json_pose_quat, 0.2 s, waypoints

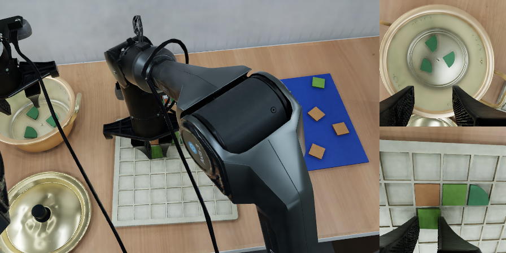R 303 19 23, -15 -8 -99, -5 -99 9, 24. L 372 244 116, 10 3 -99, 24 -97 0, 44. Camera -31 -5 655, 51 -6 -86, -11 -99 0
{"right": {"position": [0.303, 0.019, 0.023], "rotation": [0.042, 0.996, -0.028, -0.072], "gripper": 0.024}, "left": {"position": [0.372, 0.244, 0.116], "rotation": [0.007, -0.992, -0.118, -0.052], "gripper": 0.044}}

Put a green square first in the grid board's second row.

{"right": {"position": [0.304, 0.021, 0.023], "rotation": [0.037, 0.997, -0.030, -0.068], "gripper": 0.018}, "left": {"position": [0.372, 0.245, 0.116], "rotation": [0.007, -0.991, -0.121, -0.052]}}
